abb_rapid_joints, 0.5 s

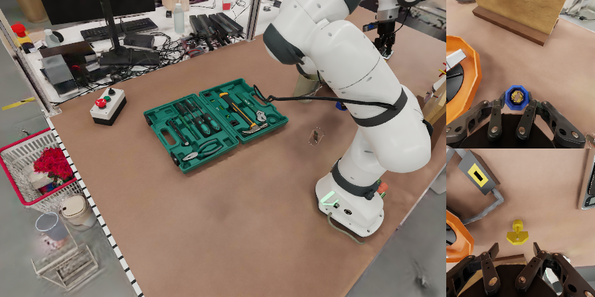R joints -13 8 36 -138 9 119 23, 327 -327 117, -46 3 -89, -9 -100 1, 83. L joints 34 53 -72 -142 44 144 70, 249 134 70, -36 -29 -88, -63 78 0, 55. Camera -51 1145 757, 46 -46 -76, -63 -77 8
T_ROB_R: MoveAbsJ [-13.3,7.7,36.2,-137.6,9.3,119.4,23.0], vmax, fine, tool0;
T_ROB_R: g_MoveTo 83.1;
T_ROB_L: MoveAbsJ [33.8,53.2,-71.8,-141.9,44.3,144.4,69.7], vmax, fine, tool0;
T_ROB_L: g_MoveTo 54.6;

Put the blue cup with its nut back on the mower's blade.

T_ROB_R: g_MoveTo 83.2;
T_ROB_L: MoveAbsJ [32.6,54.2,-79.4,-133.5,37.9,133.2,73.9], vmax, fine, tool0;
T_ROB_L: g_MoveTo 14.0;
